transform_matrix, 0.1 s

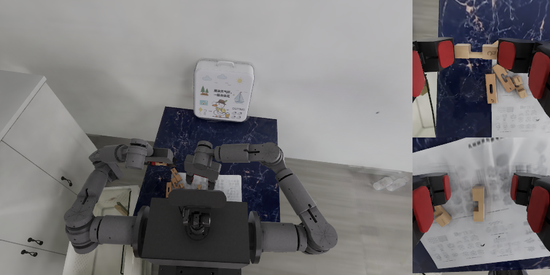R 351 16 27, 1 5 -100, -25 -97 -5, 106. L 420 232 135, 28 -3 -96, -7 -100 0, 44. Camera -156 -29 1333, 54 2 -84, 4 -100 1
right matrix: 0.969 -0.247 0.014 0.351 -0.248 -0.968 0.049 0.016 0.001 -0.051 -0.999 0.027; gripper: 0.106
left matrix: 0.957 -0.074 0.280 0.420 -0.070 -0.997 -0.025 0.232 0.281 0.005 -0.960 0.135; gripper: 0.044

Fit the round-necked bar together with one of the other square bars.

right matrix: 0.969 -0.246 0.014 0.351 -0.247 -0.968 0.050 0.016 0.001 -0.051 -0.999 0.027
left matrix: 0.956 -0.075 0.282 0.420 -0.071 -0.997 -0.026 0.231 0.283 0.005 -0.959 0.135; gripper: 0.034
